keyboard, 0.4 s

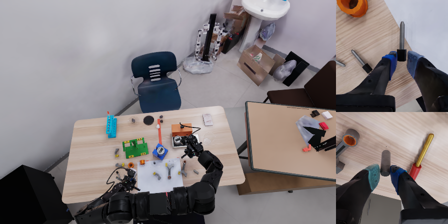R 137 1186 337, 13 98 -18, 80 1 60, 13. L -251 1206 193, 18 89 42, 90 3 -44, 12. Camera 1251, -2 87 50, 100 2 0

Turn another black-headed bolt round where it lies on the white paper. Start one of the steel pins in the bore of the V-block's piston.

R> a22 f1 s1 i11 q3 j11 x13 L> a1 w3 i10 e12 j2 x12
